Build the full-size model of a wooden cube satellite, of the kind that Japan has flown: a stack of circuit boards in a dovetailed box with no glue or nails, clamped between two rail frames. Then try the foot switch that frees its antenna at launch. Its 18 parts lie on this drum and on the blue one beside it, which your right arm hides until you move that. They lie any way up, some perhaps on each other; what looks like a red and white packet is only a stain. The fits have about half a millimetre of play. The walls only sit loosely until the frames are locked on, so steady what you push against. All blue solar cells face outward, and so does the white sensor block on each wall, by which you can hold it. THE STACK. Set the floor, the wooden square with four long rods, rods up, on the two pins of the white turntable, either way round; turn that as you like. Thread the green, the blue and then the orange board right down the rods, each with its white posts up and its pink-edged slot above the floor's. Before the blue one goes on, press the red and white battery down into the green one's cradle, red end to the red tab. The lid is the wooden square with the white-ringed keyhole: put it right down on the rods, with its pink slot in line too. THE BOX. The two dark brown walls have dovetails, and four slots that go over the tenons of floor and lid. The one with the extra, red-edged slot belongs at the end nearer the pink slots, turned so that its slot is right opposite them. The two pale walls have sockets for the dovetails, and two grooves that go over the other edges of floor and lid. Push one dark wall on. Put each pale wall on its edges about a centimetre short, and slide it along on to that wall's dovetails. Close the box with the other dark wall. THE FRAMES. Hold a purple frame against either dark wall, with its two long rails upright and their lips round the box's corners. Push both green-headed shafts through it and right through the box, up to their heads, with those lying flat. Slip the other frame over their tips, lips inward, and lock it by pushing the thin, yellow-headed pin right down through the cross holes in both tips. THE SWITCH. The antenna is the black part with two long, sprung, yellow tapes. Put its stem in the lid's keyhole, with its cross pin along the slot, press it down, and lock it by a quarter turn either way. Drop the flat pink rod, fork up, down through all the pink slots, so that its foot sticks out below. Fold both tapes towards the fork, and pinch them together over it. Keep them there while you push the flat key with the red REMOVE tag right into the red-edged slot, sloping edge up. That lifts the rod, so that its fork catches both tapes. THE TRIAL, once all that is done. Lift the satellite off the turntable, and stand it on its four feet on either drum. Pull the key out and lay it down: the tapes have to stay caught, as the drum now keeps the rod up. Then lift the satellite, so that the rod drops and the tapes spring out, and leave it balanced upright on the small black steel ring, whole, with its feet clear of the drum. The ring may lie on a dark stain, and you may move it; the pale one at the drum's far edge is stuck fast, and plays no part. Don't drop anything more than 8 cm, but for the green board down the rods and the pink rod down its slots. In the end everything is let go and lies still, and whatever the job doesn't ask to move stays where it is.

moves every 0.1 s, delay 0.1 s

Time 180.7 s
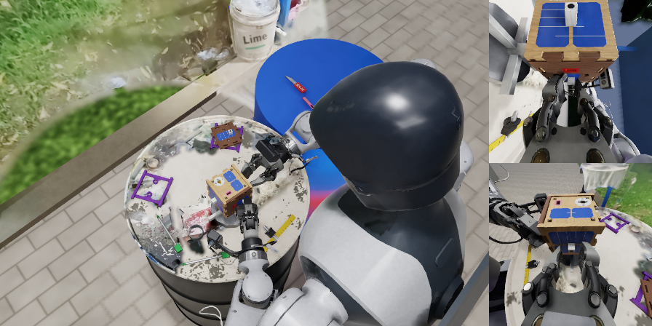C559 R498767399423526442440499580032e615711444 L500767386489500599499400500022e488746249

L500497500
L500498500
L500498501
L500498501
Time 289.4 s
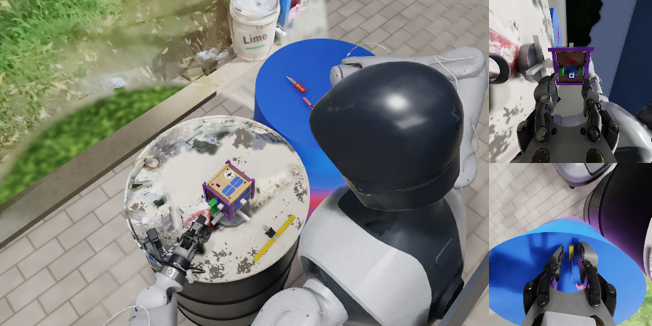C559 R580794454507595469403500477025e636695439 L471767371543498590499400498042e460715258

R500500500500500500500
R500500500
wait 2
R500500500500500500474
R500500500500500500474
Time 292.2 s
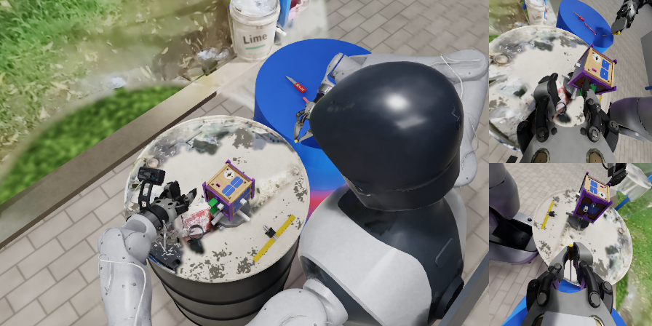C559 R533753426440539430420469552008e637698439 L460753388546541579588467466042e455709265

R456472468477517512492 L497484512508498523500e502501494
R456472467478517512492 L501488509506499516500
R456472465477516511492 L501494504503500508500
R456472464477515511492 L503497501
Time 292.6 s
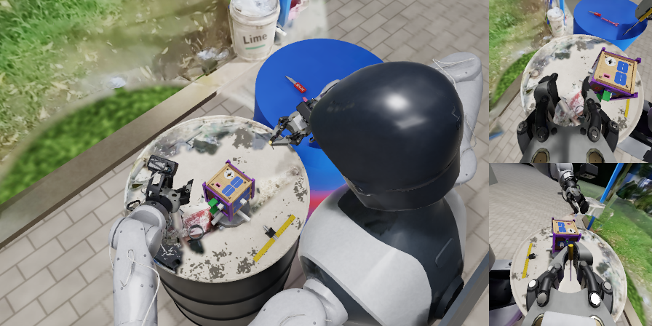C559 R511738414415499447449481584008e632701441 L458748393530545584594500467042e456709263

R457478464478514511492 L502498500
R460483464479513511492 L502498500
R477500474488505506492e469523505 L502499501
R494514483496498501492e487518501 L502499501
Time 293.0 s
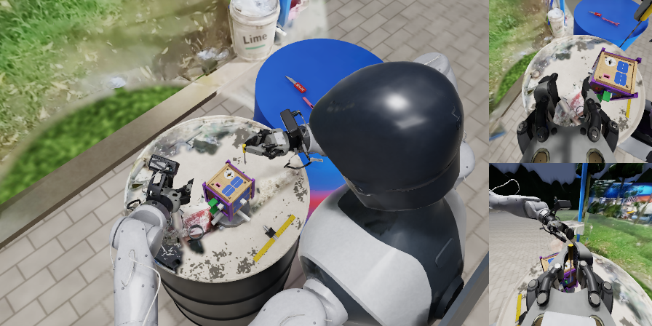C559 R496731402409475467466498594008e620706444 L458748393530545584594500467042e456709263

R499511499 L502499501
R500503499
hold
hold
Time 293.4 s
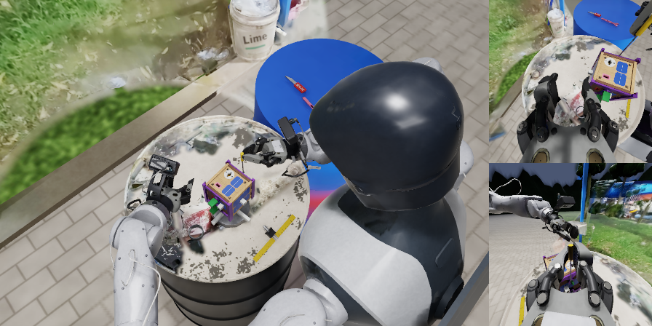C559 R496734402409475467466500594008e618709444 L458748393530545584594500467042e456709263

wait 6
R499501501501500501492
R499502502
R500504501
R500505500
R500507500
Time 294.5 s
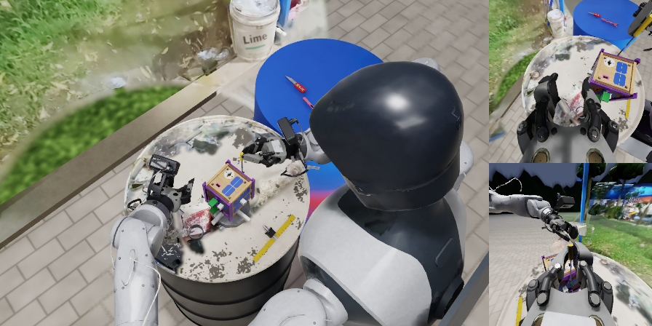C559 R495735402409474467466498594008e617710444 L458748393530544584594500466042e456709263

R500508500
R500509499
R500509499
R501508500
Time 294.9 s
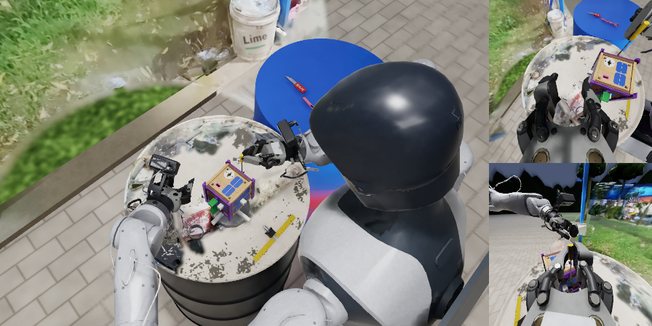C559 R495738402409474467466498594008e616711444 L458748393530544584594500466042e456709263

R501508500
R500508500
R500507500
R500507500
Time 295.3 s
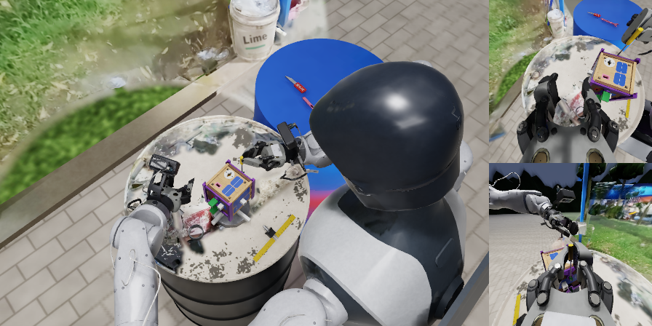C559 R495740402409474467466498594008e615712444 L458748393530544584594500466042e456709263

R500508500
R501508500
R501508500
R500508500
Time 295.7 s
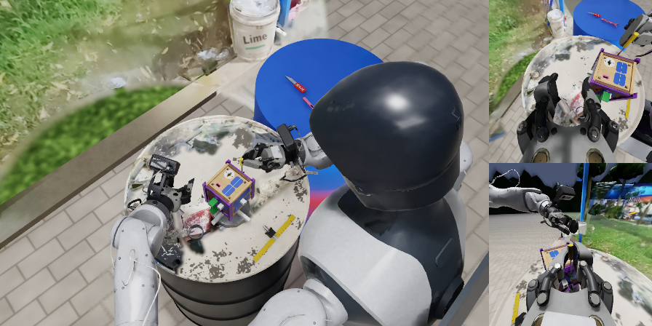C559 R495742402409474467466498594008e614713444 L458748393530544584594500466042e456709263

R500507500
R500507500
R500508500
R501508500
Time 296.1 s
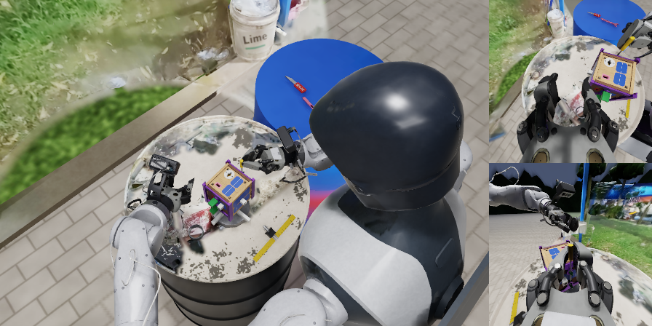C559 R495745402409474467466498594008e613714444 L458748393530544584594500466042e456709263

R501508500
R500508500
R500507500
R500507500e500507498
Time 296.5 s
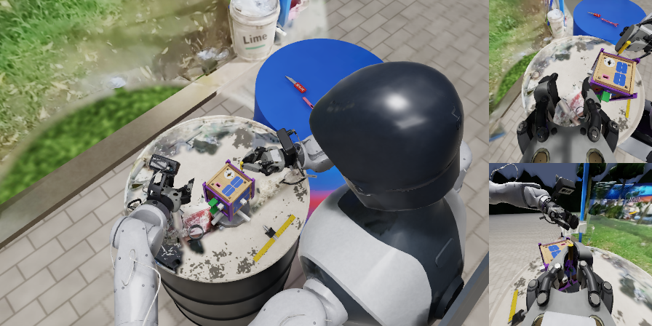C559 R495747402409474467466498594008e612715444 L458748393530544584594500466042e456709263

R501508500e500508498
R501507500
R500504500
R500503500
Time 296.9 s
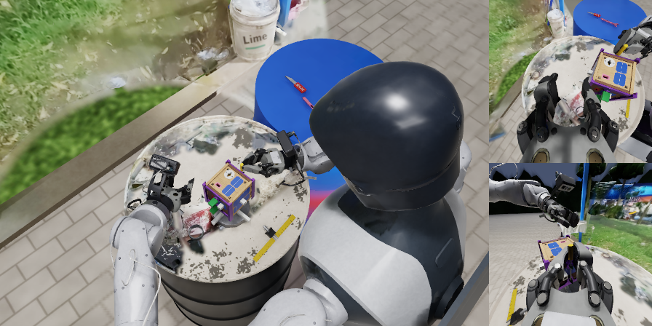C559 R495749402409474467466498594008e612717443 L458748393530544584594500466042e456709263

hold
hold
R500501500500500500514
R500501500500500500512
R500500500500500500509
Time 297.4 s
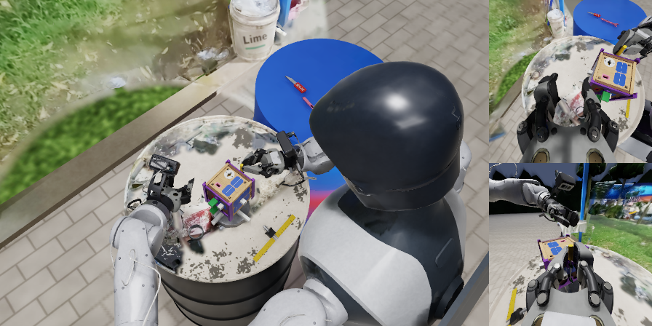C559 R495749402409474467467498594014e612717443 L458748393530544584594500466042e456709263

hold
hold
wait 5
R509503503 L495505494497495500500
R517505506 L489510489495491500500
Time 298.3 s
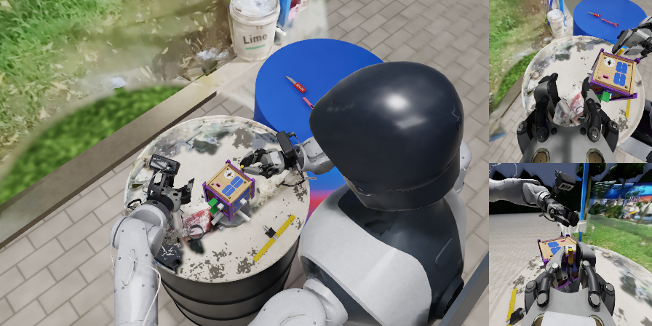C559 R496749402410474467466498594019e613717443 L457748393528546585595500469042e456708261

R519528510504499490500 L482518480493485500500
R518548510508497480500 L477524474491480500500
R513557512511497474515 L483522476492484500500
R507559511512496472515e508493500 L489516482494489499500
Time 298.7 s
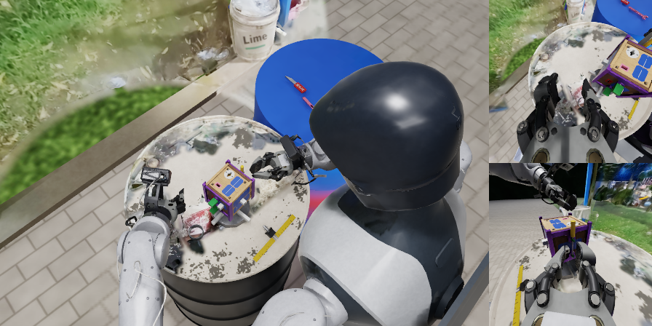C559 R503767405408501461461498592025e617714443 L449755384507554584600499493042e458706256

R501554508511496474511e497498501 L494509491496494499500
R497550507510497477500 L498504496
R487531497505497488500
R479514491501499497500
